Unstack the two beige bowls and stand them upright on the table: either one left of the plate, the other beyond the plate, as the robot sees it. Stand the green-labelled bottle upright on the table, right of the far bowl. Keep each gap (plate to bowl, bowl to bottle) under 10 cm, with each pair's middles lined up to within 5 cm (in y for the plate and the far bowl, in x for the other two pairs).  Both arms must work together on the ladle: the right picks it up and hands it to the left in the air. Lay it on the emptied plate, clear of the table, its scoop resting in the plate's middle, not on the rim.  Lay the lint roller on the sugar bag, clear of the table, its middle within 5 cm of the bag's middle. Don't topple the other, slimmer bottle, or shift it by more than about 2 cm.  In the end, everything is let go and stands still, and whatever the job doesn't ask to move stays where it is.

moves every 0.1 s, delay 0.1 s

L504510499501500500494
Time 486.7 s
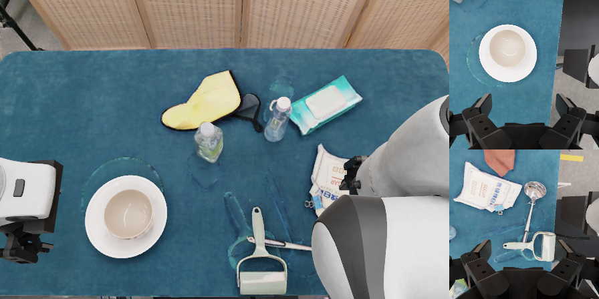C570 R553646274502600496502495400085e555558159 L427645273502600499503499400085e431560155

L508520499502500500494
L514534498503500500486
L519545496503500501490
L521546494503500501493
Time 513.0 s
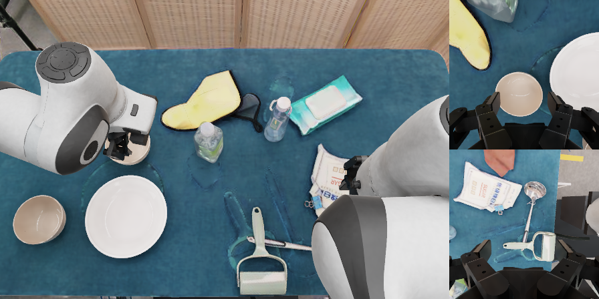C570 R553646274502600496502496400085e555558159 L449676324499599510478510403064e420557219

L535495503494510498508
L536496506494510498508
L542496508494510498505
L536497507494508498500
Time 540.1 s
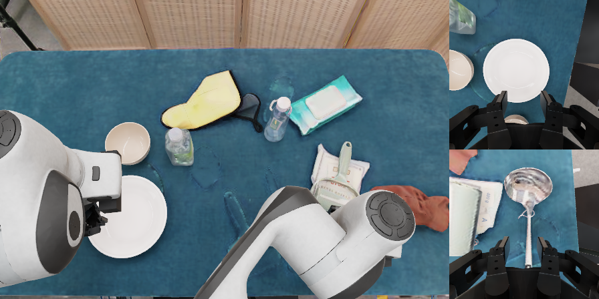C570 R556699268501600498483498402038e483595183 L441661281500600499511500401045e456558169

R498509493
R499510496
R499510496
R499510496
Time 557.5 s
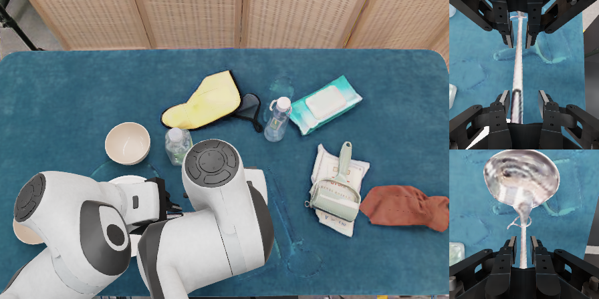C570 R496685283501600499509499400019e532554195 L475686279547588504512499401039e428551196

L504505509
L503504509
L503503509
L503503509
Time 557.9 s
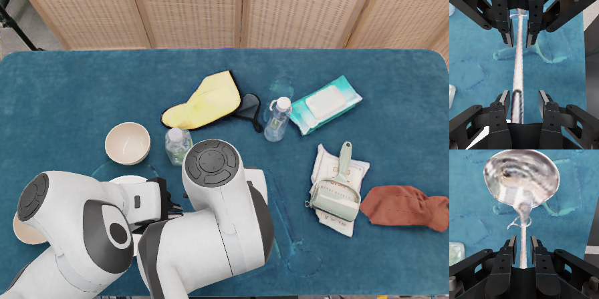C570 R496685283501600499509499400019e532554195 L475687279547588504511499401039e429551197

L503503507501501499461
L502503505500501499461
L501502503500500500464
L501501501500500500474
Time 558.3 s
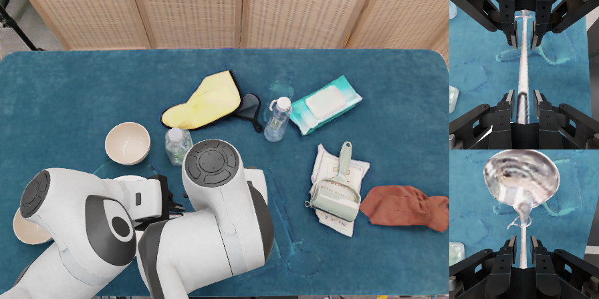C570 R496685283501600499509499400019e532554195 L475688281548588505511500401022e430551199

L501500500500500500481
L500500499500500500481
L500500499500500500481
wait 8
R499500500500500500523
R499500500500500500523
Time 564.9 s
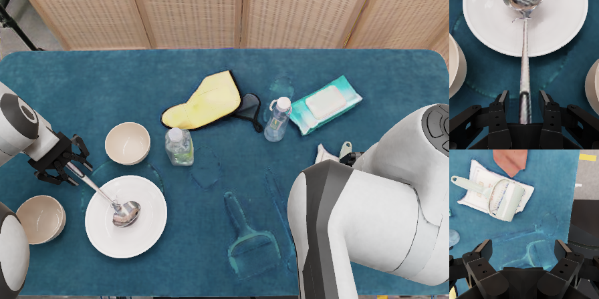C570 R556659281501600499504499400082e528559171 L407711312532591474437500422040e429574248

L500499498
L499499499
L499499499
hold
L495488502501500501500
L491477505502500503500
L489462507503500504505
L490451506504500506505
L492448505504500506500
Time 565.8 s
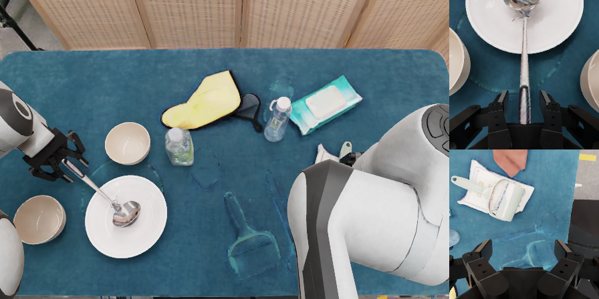C570 R556659281501600499504499400082e528559171 L405706314530592476437500422043e428572246

L498446501505499506515
L503447496505499506515
L506449491504499506511
L508449488504500506516
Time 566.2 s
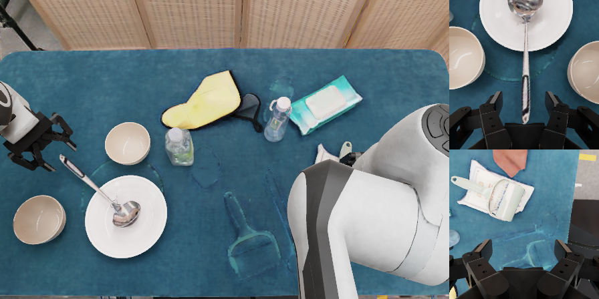C570 R556659281501600499504499400082e528559171 L402691318524595480437500422058e428566238

L508451487504500506514
L508455487504499505514
L508465487504499504508
L507472487503499503511
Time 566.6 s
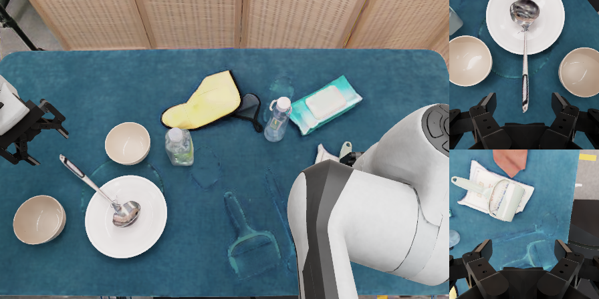C570 R556659282501600499503499400082e528559171 L403676317518597484437499422073e428559227

L507478487502500502512
L506482488502500502510
L506485490
L506488491501499502500
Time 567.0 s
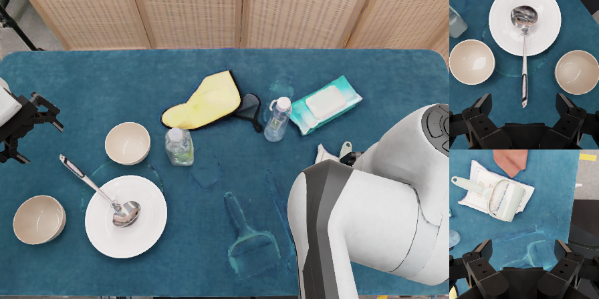C570 R556659282501600499503499400082e528559171 L403669316516598487437500422085e427557221

L506489491
L506490491501500502500
L505491492
L505491492
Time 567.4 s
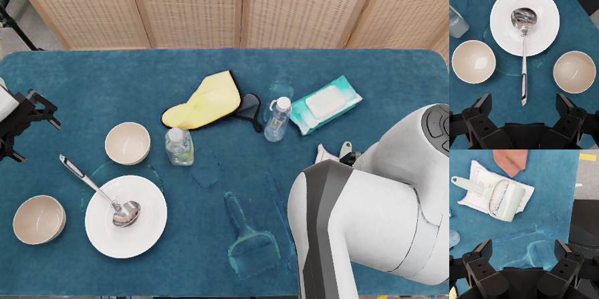C570 R556659282501600499503499400082e528559171 L404665316514598488437499422085e426556218

L505493492
L505496492
L505498493
L505500493
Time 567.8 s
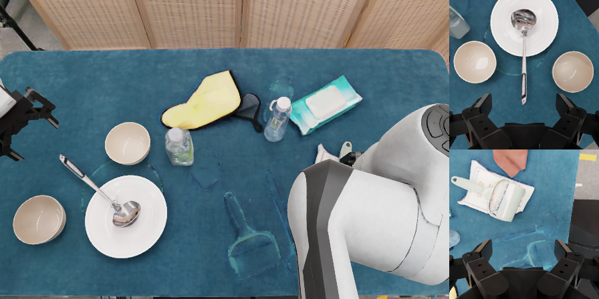C570 R556659282501600499503499400082e528559171 L404663316514598488437500422085e426555217

L505500493
L505500493
L505500494
L503500496
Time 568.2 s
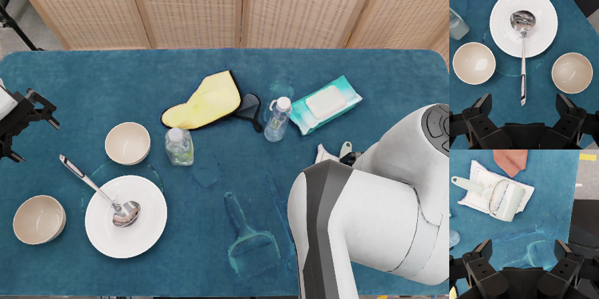C570 R556659282501600499503499400082e528559171 L404663315514598487437499422085e426555216

L501500498
hold
L499500502
L499501503
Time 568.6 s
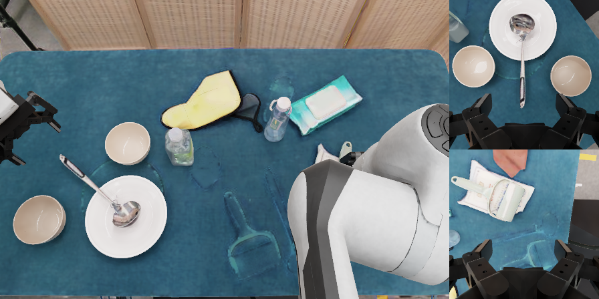C570 R556659282501600499503499400082e528559171 L405663313514598487437499422085e426554214

L499501503
L499501503
L499501502
L499501502
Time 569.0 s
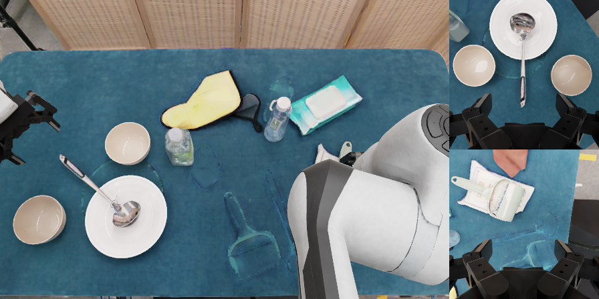C570 R556659282501600499503499400082e528559171 L405663314514598488437499422085e426554214

L500502501
hold
hold
hold
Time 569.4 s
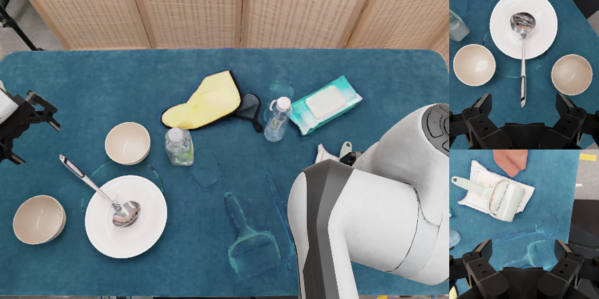C570 R556659282501600499503499400082e528559171 L405663314514598488437500422085e426554214

hold
hold
hold
hold
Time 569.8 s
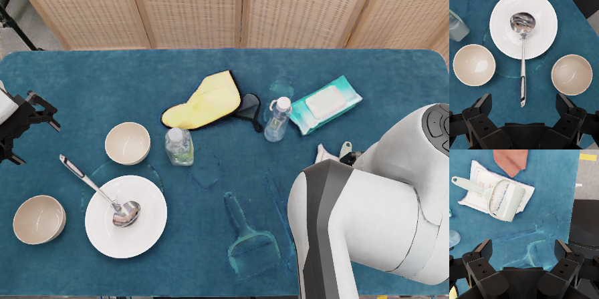C570 R556659282501600499503499400082e528559171 L405663314514598488437500422085e426554214

hold
hold
hold
hold
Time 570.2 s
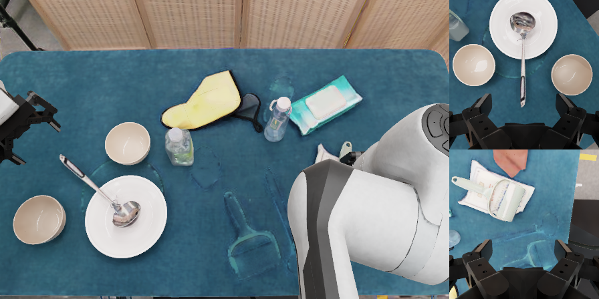C570 R556659282501600499503499400082e528559171 L405663314514598488437499422085e426554214

done
